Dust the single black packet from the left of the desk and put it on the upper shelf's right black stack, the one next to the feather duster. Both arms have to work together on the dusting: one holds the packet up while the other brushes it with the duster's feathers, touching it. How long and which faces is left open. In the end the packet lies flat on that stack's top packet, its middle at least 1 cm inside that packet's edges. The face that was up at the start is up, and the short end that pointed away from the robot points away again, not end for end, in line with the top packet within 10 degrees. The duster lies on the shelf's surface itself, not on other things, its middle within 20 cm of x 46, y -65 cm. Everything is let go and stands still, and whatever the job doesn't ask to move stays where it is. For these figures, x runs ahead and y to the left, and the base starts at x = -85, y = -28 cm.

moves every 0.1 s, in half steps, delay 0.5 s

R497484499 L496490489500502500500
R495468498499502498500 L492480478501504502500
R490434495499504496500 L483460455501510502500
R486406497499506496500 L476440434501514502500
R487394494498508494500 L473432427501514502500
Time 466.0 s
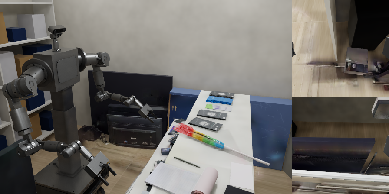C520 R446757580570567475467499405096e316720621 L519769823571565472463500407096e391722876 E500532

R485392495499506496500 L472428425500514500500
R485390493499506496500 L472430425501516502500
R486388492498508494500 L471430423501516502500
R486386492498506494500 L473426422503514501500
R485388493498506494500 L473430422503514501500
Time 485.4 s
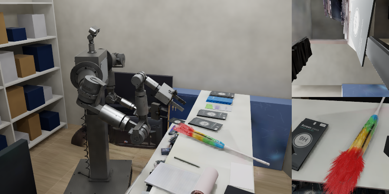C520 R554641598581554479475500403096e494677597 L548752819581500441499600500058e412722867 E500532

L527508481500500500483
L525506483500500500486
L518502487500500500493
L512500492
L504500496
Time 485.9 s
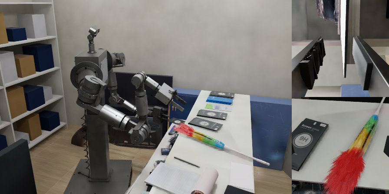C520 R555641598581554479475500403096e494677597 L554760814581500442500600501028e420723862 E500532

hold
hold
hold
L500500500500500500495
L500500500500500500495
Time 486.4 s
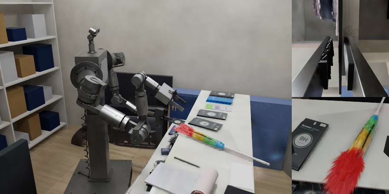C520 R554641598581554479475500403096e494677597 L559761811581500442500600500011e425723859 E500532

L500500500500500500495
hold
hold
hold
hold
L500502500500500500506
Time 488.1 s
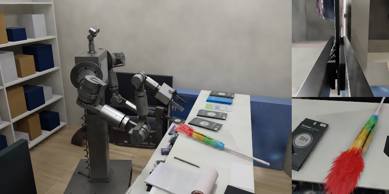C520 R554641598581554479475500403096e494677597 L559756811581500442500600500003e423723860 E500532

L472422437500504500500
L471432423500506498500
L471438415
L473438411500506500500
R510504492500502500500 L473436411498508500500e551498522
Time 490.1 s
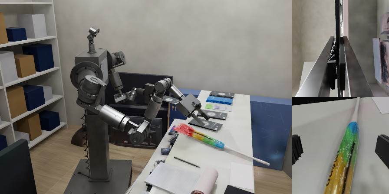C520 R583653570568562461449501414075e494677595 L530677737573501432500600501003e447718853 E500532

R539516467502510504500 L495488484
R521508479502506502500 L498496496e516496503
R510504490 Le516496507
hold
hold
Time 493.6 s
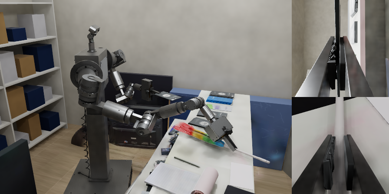C520 R614675540556566450432501426009e502661601 L524661716571500430500600500003e454709832 E500532

R482452603521502471492
R480460601517502473492
R480466601515502477492
R480470601511502480492
R480470603509502480492e468530557
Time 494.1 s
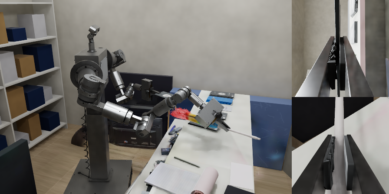C520 R609657562573557462436538433009e499669614 L524661715571500430500600500003e454709832 E500532

R478470605509502480492e466528557
R478468603509502478492
R478470603511502480492
R478472605511502480492
R478468605511502478492
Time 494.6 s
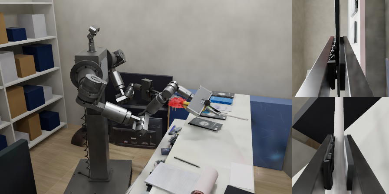C520 R604646590584543468446562442009e492677633 L524661715571500430500600500003e454709832 E500532

R478472601509500482492
R477472597509502482492
R484480569507502486492
R492490544504500492492
R497494520
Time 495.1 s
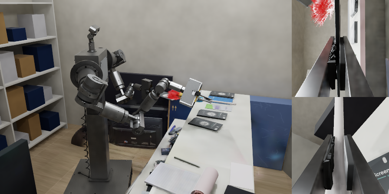C520 R598637617591528469459577451009e483682649 L524661715571500430500600500003e454709832 E500532

R498498506
hold
hold
R500506500
R500512500
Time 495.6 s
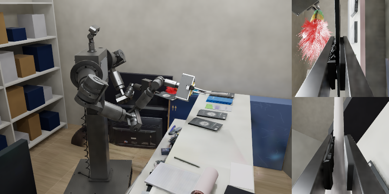C520 R594632635593518469469585456009e474684661 L524661716571500430500600500003e454709832 E500532

R500526498
R500538498
R502536498500496500492
R502532498502494500492
R502520494500488500492
R504508494498482502492
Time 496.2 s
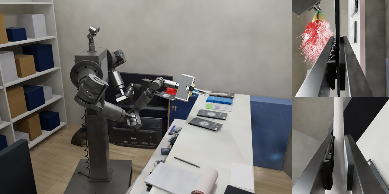C520 R594634636593518469469585456009e473686660 L524661716571500430500600500003e454709832 E500532

R506502492498484502492
R506500492500486500492
R506502492500498500492
R506502488498510500492
R504500494498516500492
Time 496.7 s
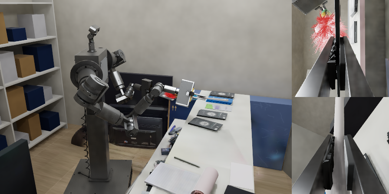C520 R594641636596518477473585455009e470691655 L524661716571500430500600500003e454709832 E500532

R504502496500518500492
R504502498500508500492
R504502498
R504504496500492500492
R504504496500484500492
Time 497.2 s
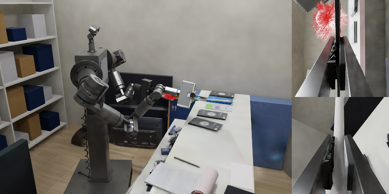C520 R596642633596518478473585454009e471692651 L524661715571500430500600500003e454709832 E500532

R504504492498484500492
R504504492498486500492
R504502492498490500492
R502502494498494500492
hold
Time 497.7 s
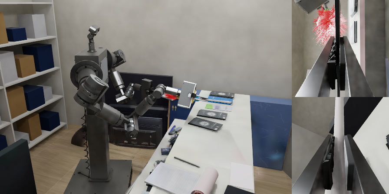C520 R597643633596518478473585455009e471692653 L524661716571500430500600500003e454709832 E500532

hold
hold
hold
R506486492500500504492
R513474484502500510492
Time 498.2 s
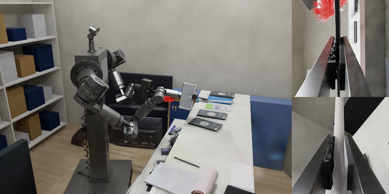C520 R598644632598518487478585452009e473694645 L524661716571500430500600500003e454709832 E500532

R518474455498500514492
R522482431495502518492
R521500403489506520492
R516520385483506523492
R516526377483506523492
R516526379483506523492
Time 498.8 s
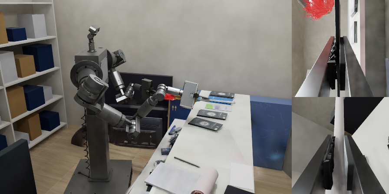C520 R600642629596524487473583452009e478690644 L524661716571500430500600500003e454709832 E500532

R516526379483504523492
R516526377483504523492
R514528379481506523492
R514528381481506523492
R514532393481502525492
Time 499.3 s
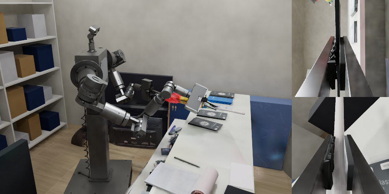C520 R605646601589542479454568443009e491680629 L524661716571500430500600500003e454709832 E500532

R515536401479500527492
R515542413479500527492
R515546421477498527492
R513546425477496527492
R514550429479496529492
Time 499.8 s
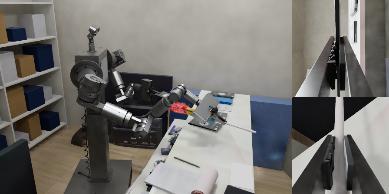C520 R609656569576556467439545435009e498672611 L524661716571500430500600500003e454709832 E500532

R510542444483496523492
R507534460488498514492
R505530484494500508492
R500522496
R498518500
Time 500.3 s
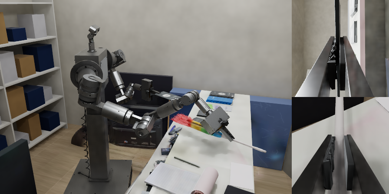C520 R613669546561566455433512427009e501663600 L524661716571500430500600500003e454709832 E500532

R500510500 L500504500
L500504500
hold
hold
hold
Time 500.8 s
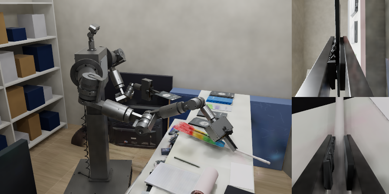C520 R615677539555567450433499426009e502659598 L524661716571500430500600500003e453708833 E500532

R500500500500500500532
R500500500500500500532
R500498500500500500513
hold
hold
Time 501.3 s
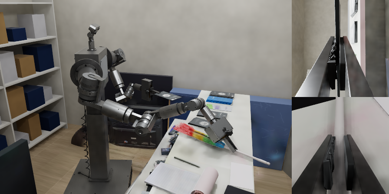C520 R615678539555567450433499426009e501659598 L524661716571500430500600500003e453708833 E500532

hold
R496488502 L512500504500498500500
R492476506 L524502509500494500500
R484454513 L549502518500488500500
R477436517 L567504524500484500500
R456434511498498496511 L573506526500480500500
R438438506498498494511 L577506527500478500500
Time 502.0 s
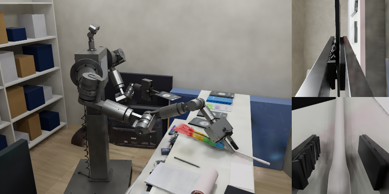C520 R614678539555567450433499426040e501660598 L524662716571500430500600500003e453708833 E500532

R428448500496500496517 L577504527500480500500
R420450497494500496514 L577504527500480500500e532482491
R418450495496500494517 L577504527500480500500e536480491
R416448495496500494514 L579504529502480500500
R422452497494500494517 L577504529500480500500
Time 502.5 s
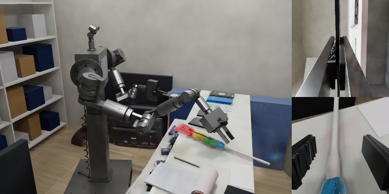C520 R606664542556566450434500425049e501661599 L540664722581500441500600500003e455706831 E500532

R424454497496500494514 L577504527500480500500
R446468496498500496507 L573504526500480500500
R468478495 L571502526500482498500
R486488498 L551500518500488500500e536476495
R498496500 L530498511500492500500e528480499
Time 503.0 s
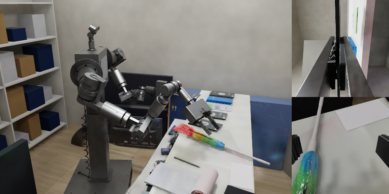C520 R584650541559561448434500425084e496669598 L562666730591501458499600501003e463701827 E500532

L514496504
hold
hold
hold
B501495496
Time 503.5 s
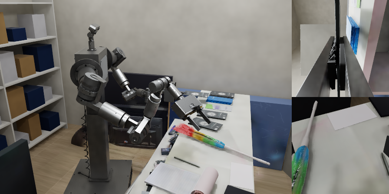C520 R573644540560559447433501425095e495671595 L579668736596501473499600500003e470696824 E500532

B501491491
B501486487
B501482484
B501479482
B501478481
B501478480
B501478480
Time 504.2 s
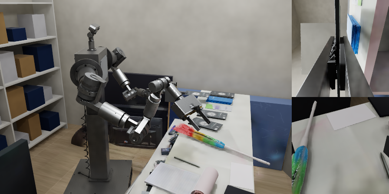C520 R572644539560559446433501426095e494671594 L580667735596501473500600501003e472695822 E500532

B501479480
B501479480
B501479480
B501479480
B501479480
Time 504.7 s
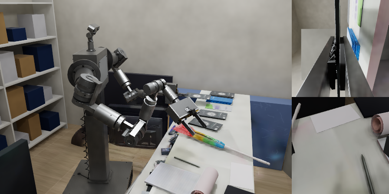C520 R564644527558559444430501428095e488671585 L579667722595501470500600501003e475695814 E500532

B501478480
B501478480
B501478480
B501478481
B501479480
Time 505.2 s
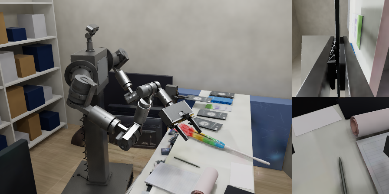C520 R554644514556559442427501431095e481671575 L578667708594501466500600501003e478695804 E500532

B501479480
B501479480
B501479480
B501479480
B501479480
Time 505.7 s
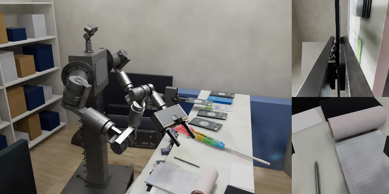C520 R544644501553559439424501435095e473671565 L576667694592501462500600501003e480695795 E500532

B501479480
B501479480
B501479480
B501479481
B501479481
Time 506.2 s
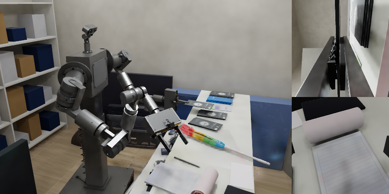C520 R533644489550559437422501438095e466671556 L574667680591500458500600501003e482695785 E500532

B501478480
B501478480
B501478480
B501479480
B501479480
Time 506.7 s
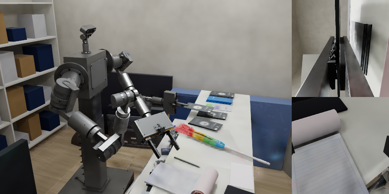C520 R522644477548559435419501441095e457671547 L571667667589500454500600501003e483695775 E500532

B501479480
B502484485
B502489490
B502493494
hold
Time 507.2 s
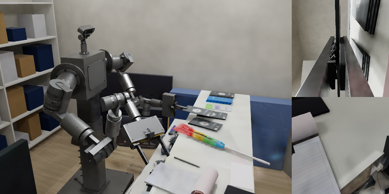C520 R510644466545559433417501445095e449671539 L567667653587500450500600501003e484695765 E500532

hold
hold
hold
hold
L503504497
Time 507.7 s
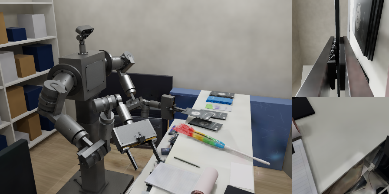C520 R502644458543559432415501447095e442671533 L564667644585500448500600501003e485695758 E500532

L508508493
L515516487
L521524480501498502500
L521524480
L519522481501500502500
L513520487e518486496
L506516494e515490501
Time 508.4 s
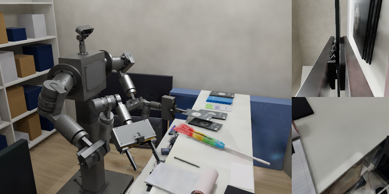C520 R501644457543559432415501447095e442671532 L565669642585501447500600501003e486694757 E500532

L504512499
L500510500
L500508500
L500506500
hold
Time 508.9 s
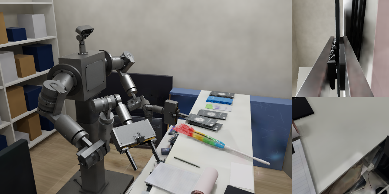C520 R501644457543559432415501447095e442671532 L570676637585502448498600501003e488690754 E500532

hold
hold
hold
L500500500500500500514
L500498500500500500514
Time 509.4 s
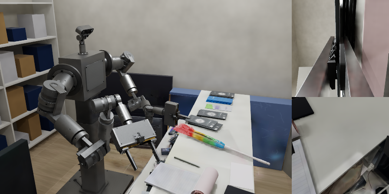C520 R501644457543559432415501447095e442671532 L570678637585502448498600501003e489690755 E500532

hold
hold
hold
hold
L495500504
L488498508
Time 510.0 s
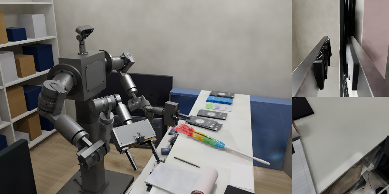C520 R501644457543559432415501447095e442671532 L570678637585502448498600501016e489691755 E500532

L474498517
L463498523
L448486532501500502516
L434470541501500502516
L426462544498500501525
L420454546498500501521e474524523
L442468534500500500511e487514517
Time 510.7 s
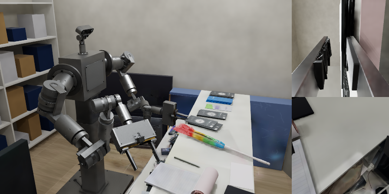C520 R501644457543559432415501448095e442671532 L566677640585502448499600501016e487693757 E500532

L464478518500502500506
L484490508
L496498499
L500498500
hold
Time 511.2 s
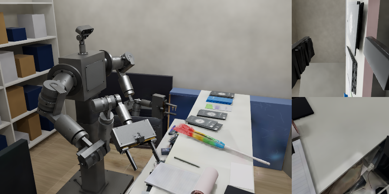C520 R501644457543559432415501448095e442671532 L548668651586502449498600501055e479700763 E500532

hold
hold
hold
hold
hold
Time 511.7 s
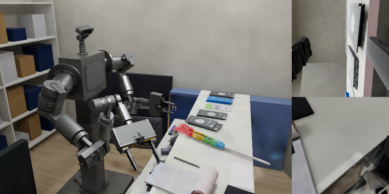C520 R501644457543559432415501447095e442671532 L544667653585503448498600501059e478701764 E500532

hold
hold
hold
hold
hold
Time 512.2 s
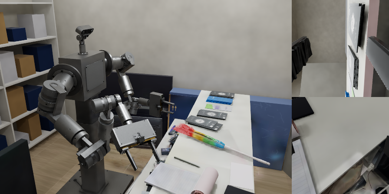C520 R501644457543559432415501447095e442671532 L544667653585503448498600501059e478701764 E500532

done
